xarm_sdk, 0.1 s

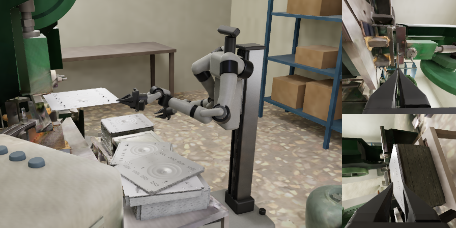R 203 -602 -166, 80 -51 -31, -26 17 -95, 21. L 615 82 192, 100 -2 4, -4 0 100, 2. Camera 942 1624 695, -34 -88 -34, -93 36 0
right.set_servo_cartesian([202.7, -601.8, -166.3, -108.2, -0.1, -122.6])
right.set_gripper_position(200)
left.set_servo_cartesian([614.9, 81.6, 192.1, 87.8, -0.1, 89.1])
left.set_gripper_position(19)

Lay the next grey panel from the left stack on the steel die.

right.set_servo_cartesian([202.7, -601.7, -166.4, -108.2, -0.1, -122.7])
right.set_gripper_position(215)
left.set_servo_cartesian([621.6, 83.2, 181.2, 88.9, 0.5, 89.1])
left.set_gripper_position(0)
